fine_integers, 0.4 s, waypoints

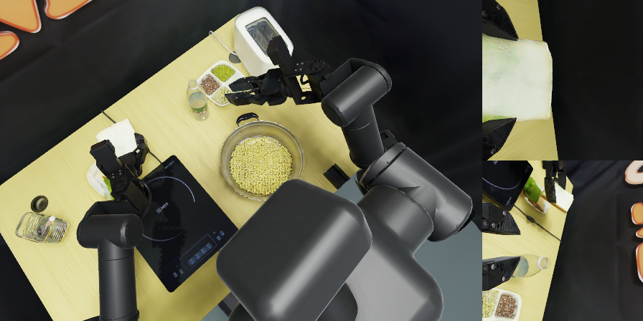R 444 -221 285, 69 52 -51, 51 -84 -17, 30. L 592 102 170, 84 -24 -49, -25 -97 3, 98. Camera 122 33 984, 22 -19 -96, -66 -75 0
44421,-22108,28485,-23675,-5342,-12577,3045,59204,10206,17013,25668,-3053,14923,9834

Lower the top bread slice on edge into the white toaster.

49971,-14278,32412,-21548,-6217,-11844,3013,58022,3800,22704,20998,-6718,18242,9688
